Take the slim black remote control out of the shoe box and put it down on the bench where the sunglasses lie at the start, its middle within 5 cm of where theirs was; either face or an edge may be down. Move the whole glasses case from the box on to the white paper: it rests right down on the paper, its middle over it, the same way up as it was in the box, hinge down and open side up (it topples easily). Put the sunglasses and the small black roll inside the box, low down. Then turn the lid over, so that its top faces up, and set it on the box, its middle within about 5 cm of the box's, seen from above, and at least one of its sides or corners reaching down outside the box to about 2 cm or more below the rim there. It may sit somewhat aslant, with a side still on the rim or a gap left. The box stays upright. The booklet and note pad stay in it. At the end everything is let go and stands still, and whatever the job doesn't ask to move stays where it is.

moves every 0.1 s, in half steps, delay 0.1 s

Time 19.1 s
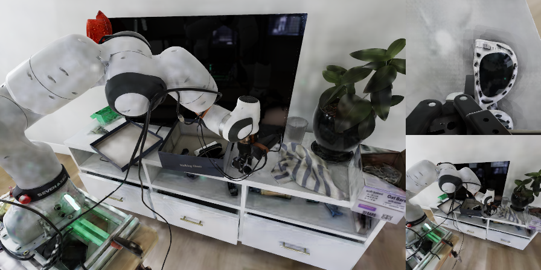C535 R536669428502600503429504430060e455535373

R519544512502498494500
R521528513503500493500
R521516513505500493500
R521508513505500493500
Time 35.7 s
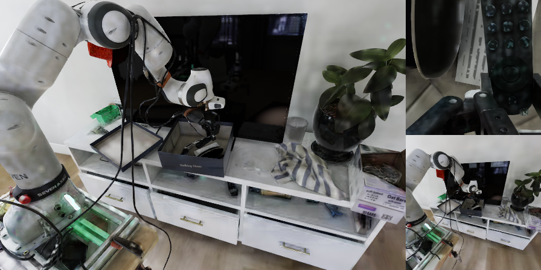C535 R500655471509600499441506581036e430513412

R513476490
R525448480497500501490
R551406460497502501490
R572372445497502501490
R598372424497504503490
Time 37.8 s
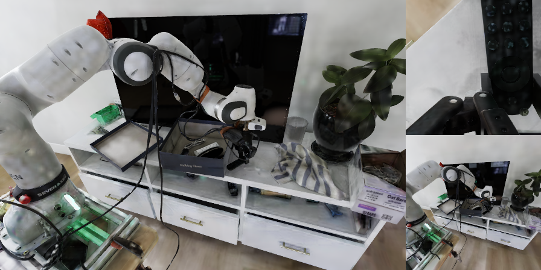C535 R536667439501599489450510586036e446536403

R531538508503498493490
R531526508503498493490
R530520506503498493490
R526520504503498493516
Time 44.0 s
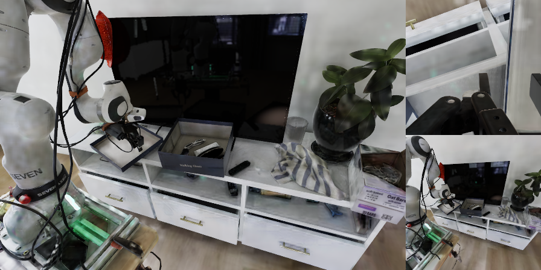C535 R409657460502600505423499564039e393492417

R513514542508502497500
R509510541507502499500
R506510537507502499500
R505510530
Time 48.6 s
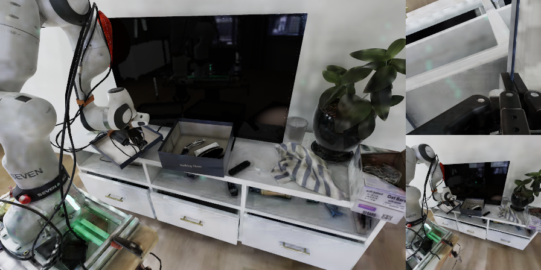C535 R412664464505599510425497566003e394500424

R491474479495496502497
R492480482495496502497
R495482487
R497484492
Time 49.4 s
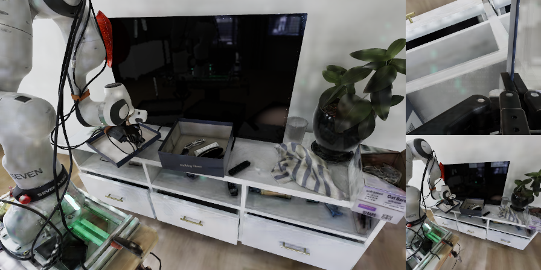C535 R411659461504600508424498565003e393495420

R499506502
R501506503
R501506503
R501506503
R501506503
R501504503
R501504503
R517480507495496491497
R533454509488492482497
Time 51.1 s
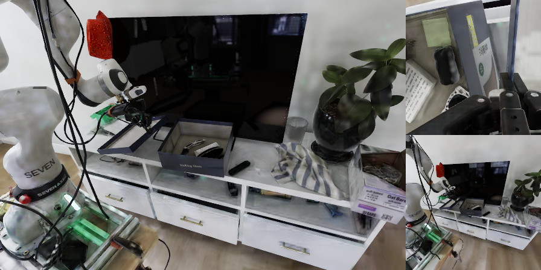C535 R430633463537592488420538547003e371484408

R561370521480490453497
R555378518481490451497
R551384517481490451497
R541392517484492450497
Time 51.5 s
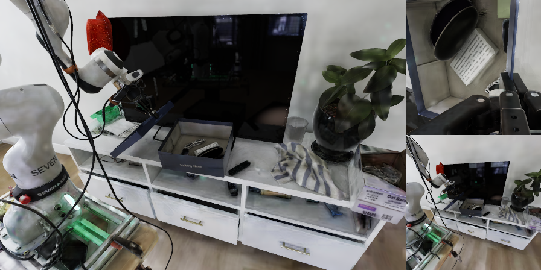C535 R441615465559578480430562535003e368480402

R533400520485492448497
R518412520485492446497
R508420523486494445497
R494434526485494442497
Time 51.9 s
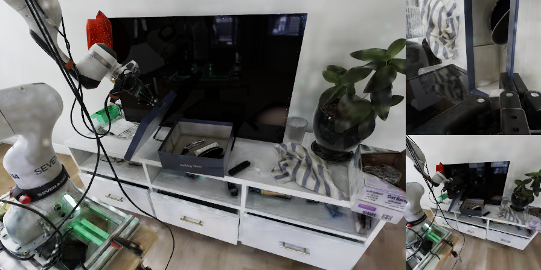C535 R446602465577559475446580525003e363481401

R484442528485494437497
R472448532485494436497
R465452533485494436497
R475464529488494441497
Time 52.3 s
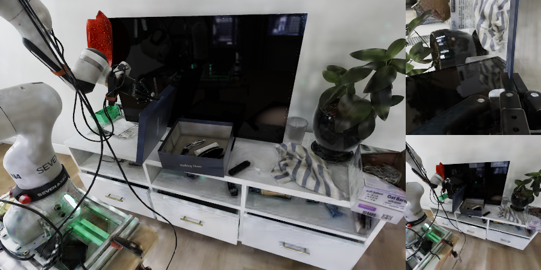C535 R445594466590535473468594516003e352487406

R486476524489494448497
R507494514496496464497
R524506505500498478497
R526510504503500488497
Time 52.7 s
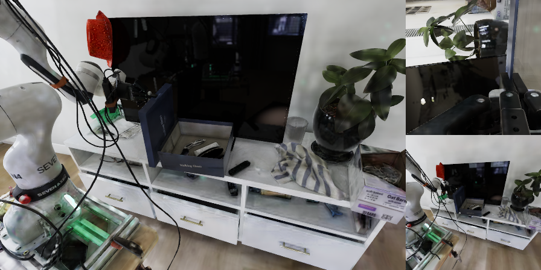C535 R443592467596512474489599508003e340497412

R523516507504500495497
R517522511506498500497
R514526512506498502497
R510520513506498502497
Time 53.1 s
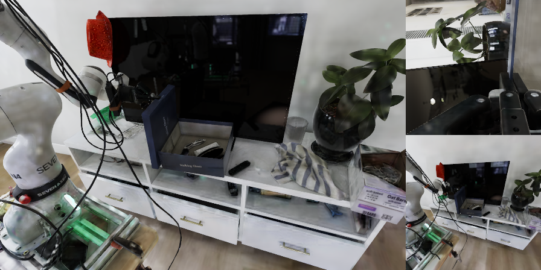C535 R447594466596509473493599507003e338500415

R505514515506498502497
R502510516506496500497
R500508515506496500497
R500508515506496500524
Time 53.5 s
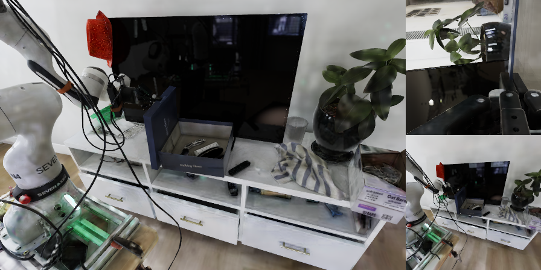C535 R448595465596509473493599507003e338501416

R500508515506496500524
R500506515504498502522
R500506511504498502512
R500504506
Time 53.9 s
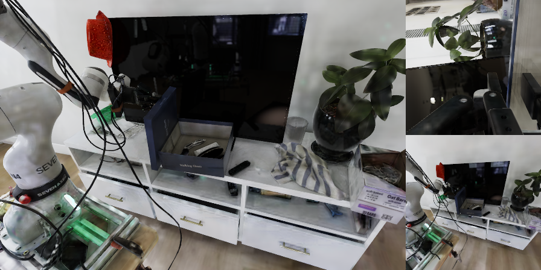C535 R448596467596509474493599509025e338502416

hold
hold
hold
hold
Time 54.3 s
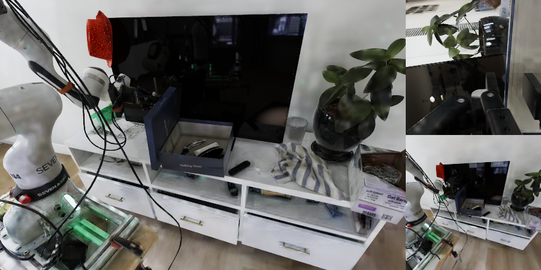C535 R448596468596510475492599510027e338502416

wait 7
R474498505
R450496512
R433474511502502505500
R423450507503504508500
R457404484509512521500
R494368463514520538500
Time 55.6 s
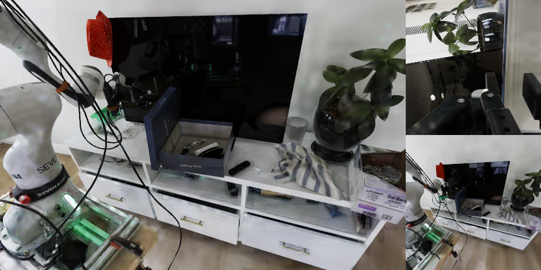C535 R441594471596511476492599513027e338499413

R543398453520530562507
R576450447522538583507
R592506449526540595511
R594536467530540596506
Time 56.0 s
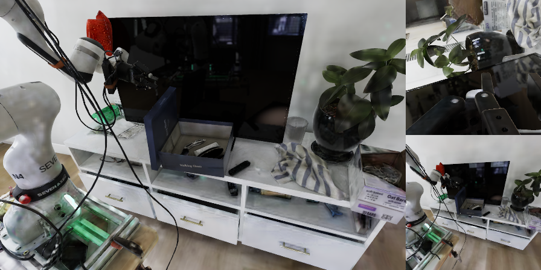C535 R448578467587534465474593527035e353484402

R586542486534534592509
R580540496536530586505
R565542501543526578507
R556544501548524574500
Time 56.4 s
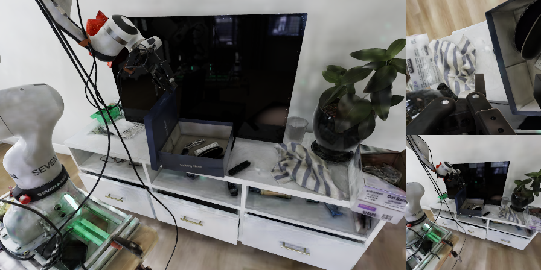C535 R465585462553575460445566551045e374478399

R543548496554520570500
R534552492560516566500
R522554489566514560500
R512556486572514556500
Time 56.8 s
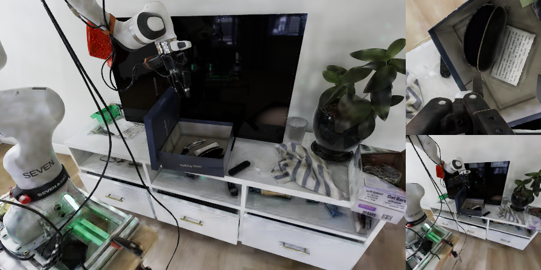C535 R475593459518596480438527573049e384478398

R507566479576512553500
R504574474578514547500
R517604464562512523500
R532636455546512499500
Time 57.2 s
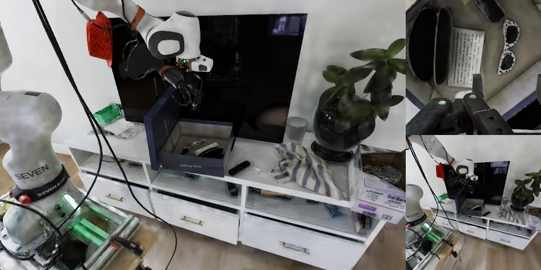C535 R480602455491598519445479581049e393479396

R538668449520510473500
R540690445500508459500
R533688462488506461500
R528676479486502466500
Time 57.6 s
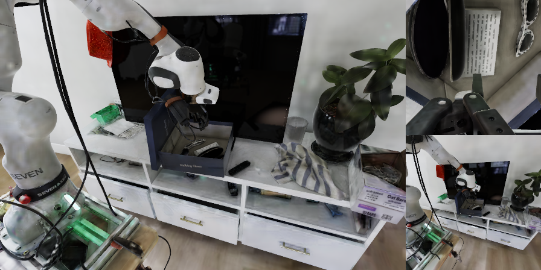C535 R488622446505594535450472582049e401485403

R523648501487498479500
R527620520492496488500
R525576523496496494500
R521544522498496495500
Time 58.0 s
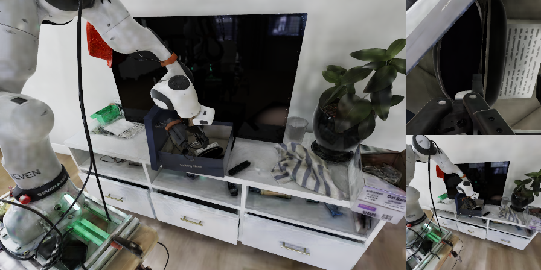C535 R489643444514595529450481584049e406496416

R515520517500496496500
R507508514502496496500
R502506512502494496500
R499508508
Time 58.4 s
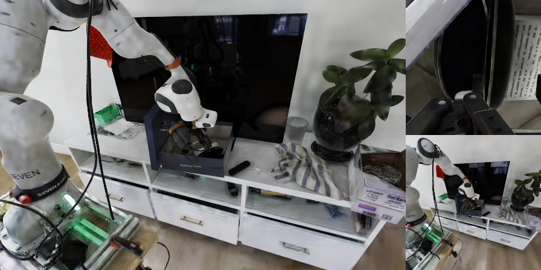C535 R492646445515594529449482584049e408500419

R498508506
R498506504
R499506502
hold
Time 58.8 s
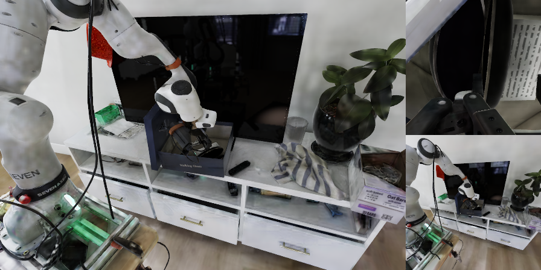C535 R492647446516594530447482583049e409501419

hold
hold
hold
hold
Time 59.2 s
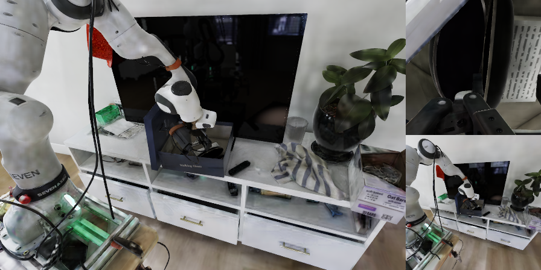C535 R492648446516594530447483583049e409501419

hold
R506518502503506503500
R511538505504512506500
R512550507504512506500
R511558511504508506500
R508558516502506505500
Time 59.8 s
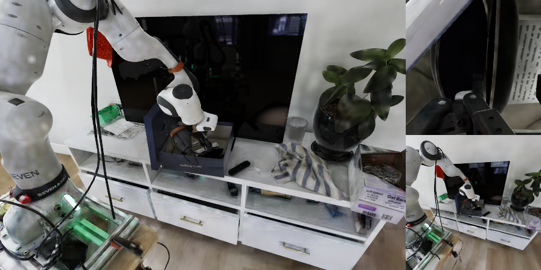C535 R493651446516594530451481585049e411504420

R508554523
R509550525
R510548523
R508534518
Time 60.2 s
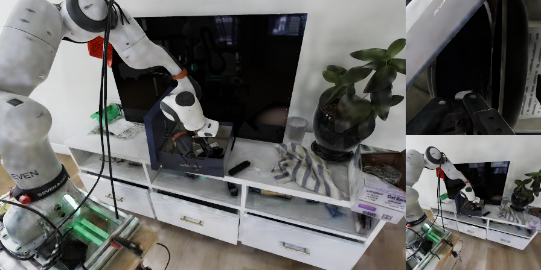C535 R494659448516594529453481586049e413510424

R505520513
R504508510
R503500510
R501498509506498502460
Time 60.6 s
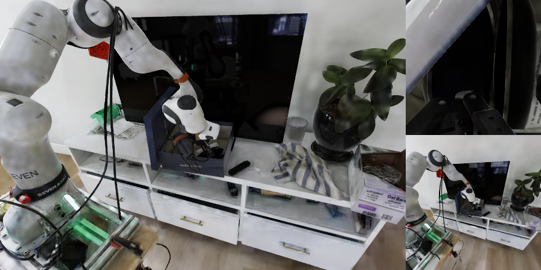C535 R495663449516594529453482586049e415514425

R500498506506498502460
R498498506504498502460
R497498503504498502465
R497498501502498501474
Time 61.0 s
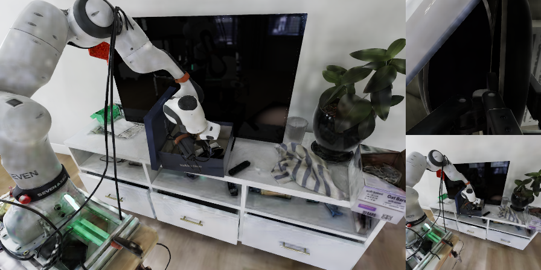C535 R495663450516594530453480586024e415514425

R497498501502500501477
R497498501500500500478
R497498501500500500478
hold
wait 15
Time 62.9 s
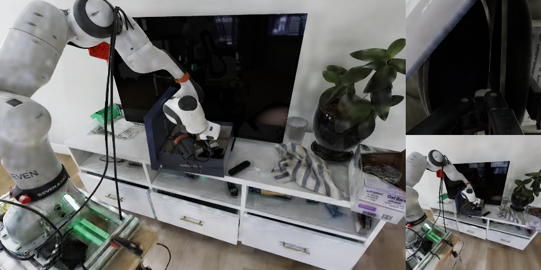C535 R495663450515594531453479586022e415514425

hold
R496472505
R493446512
R487416521
R486392524499500502490
R480368527502496505490
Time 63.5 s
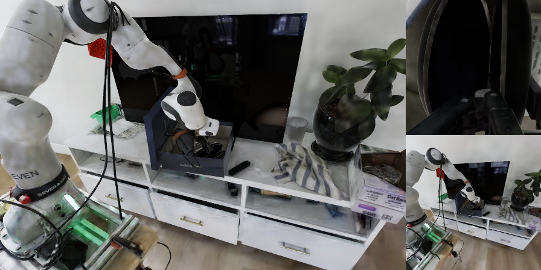C535 R494657453515594532451479585022e412510424

R477352525503492508490
R470332526505486513490
R463318528508482518490
R457310530509480519490
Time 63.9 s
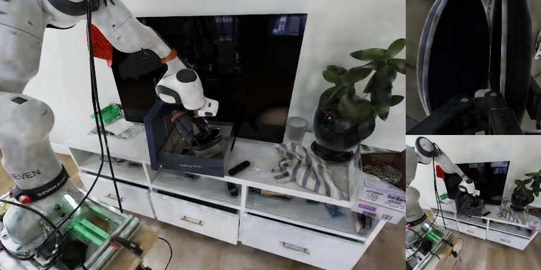C535 R492637459510594533446477581022e406497416

R453306530509478519490
R442312535508476518490
R432318539505474515490
R418330546501474509490
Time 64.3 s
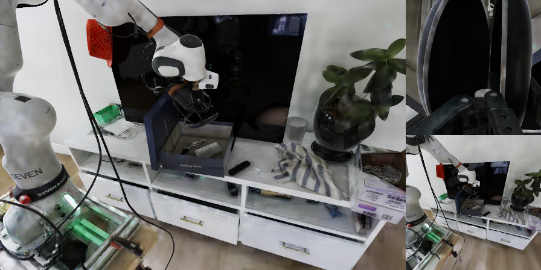C535 R485610466497592538438468572022e399483401

R408338551498472504490
R392354557496472498490
R383364558494470493490
R373382560492470488490
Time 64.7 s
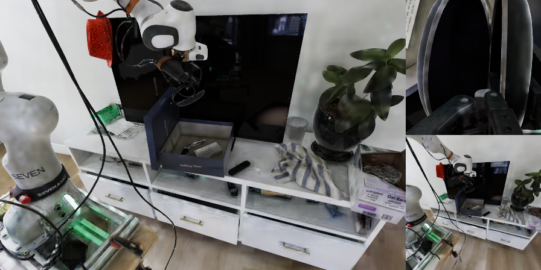C535 R471587475488592537427467560022e393475386

R366394564491470485490
R355420564490472483490
R351440562491474481490
R349478557492476482490
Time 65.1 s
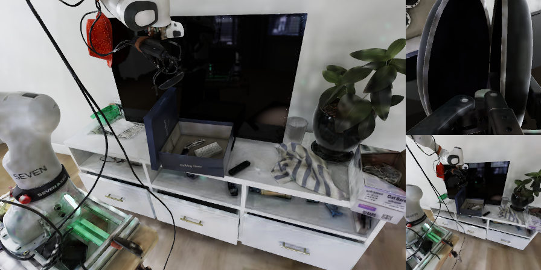C535 R449572486488594531415474547022e389472375

R349510552494478482490
R361548544498484484490
R370576542502488486490
R380600535503494486490
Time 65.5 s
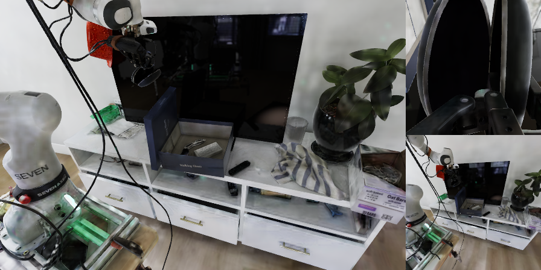C535 R422574494489596526408480534022e385471373

R389614534503496486490
R392624538505496489490
R390628541506496490490
R389628545506498492490
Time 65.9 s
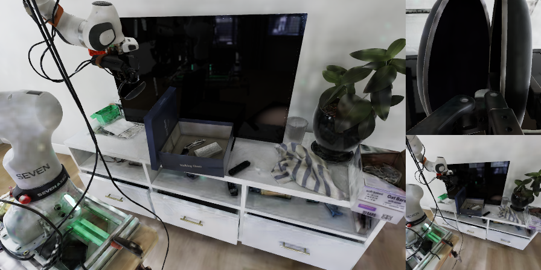C535 R401591496491596526406483528022e382472379

R387628549506498492490
R385628554506498492490
R382628560507496494490
R380628570507496494490
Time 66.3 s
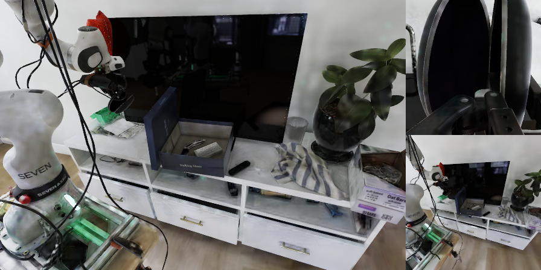C535 R382609498492596527404485524022e376476393

R380626581506496496490
R377622599506496496490
R374620611505496498490
R374618621505496498490
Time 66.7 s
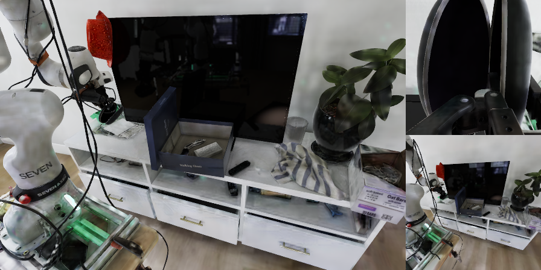C535 R362626504492596527403487519022e368484408

R372618627505496498490
R402606639510496497490
R431594647514496497490
R469576643517498496490
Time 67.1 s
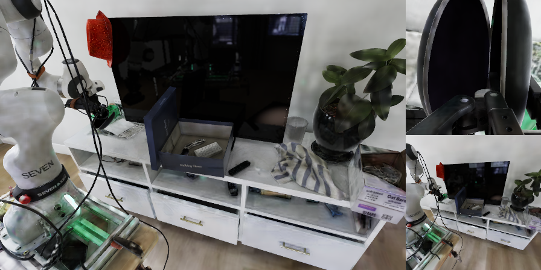C535 R344640516491596527402487514022e358497422

R494560636517498496490
R503540603514500497490
R504526573512500498490
R505516550508500497490
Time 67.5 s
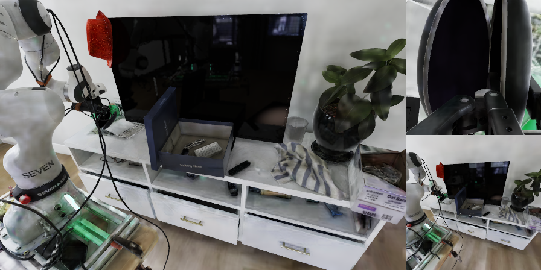C535 R341648530492594532401488512022e355509430

R503512536507500499490
R503510529505500498490
R502510527
R503510523
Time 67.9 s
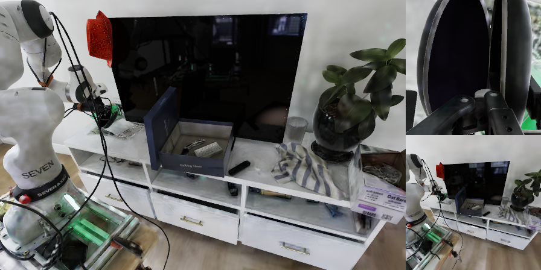C535 R341648533492594533401488511022e355511431

R504510517
R503508510
R500502504
hold
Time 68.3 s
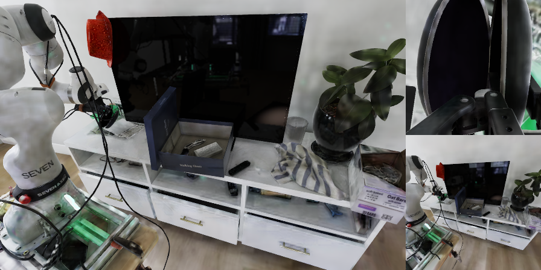C535 R342650535493594535401489511022e355513433

R499496497
R499496497
R500496496
R500496496
R500496496
R500496496
R500496496
R500496496
R504514502493500501490
R510530508485498500490
R511540511483498499490
